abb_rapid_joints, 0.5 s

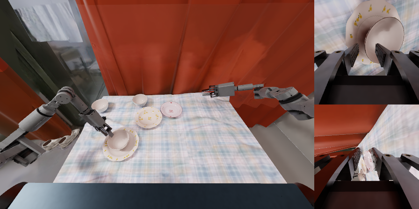R joints -45 62 166 2 31 85 -33, 733 -374 155, 33 84 -44, -16 -40 -90, 26. L joints 54 71 -69 -105 -66 104 -39, 394 310 97, -11 -29 -95, -32 -89 32, 39. Torso joints 56. Base. Camera 59 2 696, 71 1 -71, 0 -100 -1
T_ROB_R: MoveAbsJ [-45.1,62.4,165.6,2.4,31.0,85.4,-33.1], vmax, fine, tool0;
T_ROB_R: g_MoveTo 25.8;
T_ROB_L: MoveAbsJ [54.1,71.4,-69.0,-104.7,-66.2,104.3,-39.0], vmax, fine, tool0;
T_ROB_L: g_MoveTo 39.4;
Set_torso [55.9];
Set_base [0.0,0.0,0.0];

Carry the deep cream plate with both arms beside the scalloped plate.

T_ROB_R: g_MoveTo 27.8;
T_ROB_L: MoveAbsJ [46.9,65.5,-74.3,-98.4,-74.1,109.4,-35.0], vmax, fine, tool0;
T_ROB_L: g_MoveTo 41.1;
